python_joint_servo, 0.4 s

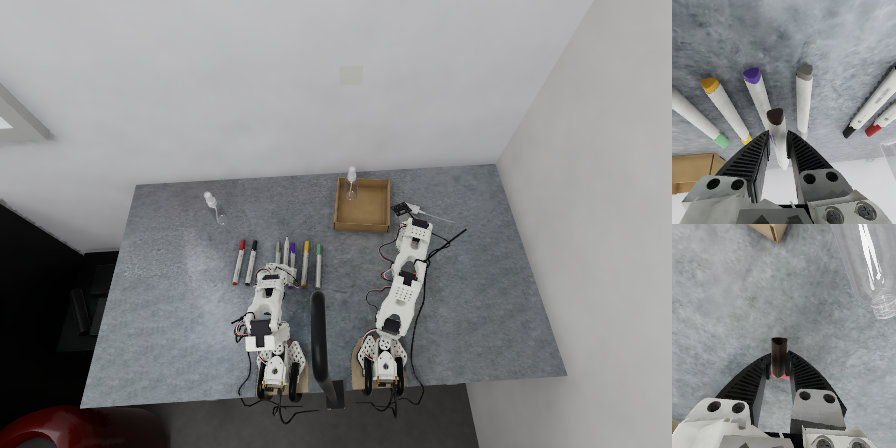R joints 17 27 -15 76 -46, 233 -208 55, 7 -1 -100, 35 -94 3, 10. L joints -7 -20 60 21 84, 200 122 44, 51 0 -86, 12 99 7, 11. Camera -135 -18 891, 48 0 -88, -4 -100 -2
right.servo_j([0.305, 0.478, -0.261, 1.323, -0.809])
right.gripper.move(0.010)
left.servo_j([-0.118, -0.348, 1.054, 0.362, 1.458])
left.gripper.move(0.011)

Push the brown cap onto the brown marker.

right.servo_j([0.129, 0.452, -0.283, 1.295, -0.207])
right.gripper.move(0.000)
left.servo_j([0.153, -0.397, 1.186, 0.167, 1.731])
left.gripper.move(0.000)
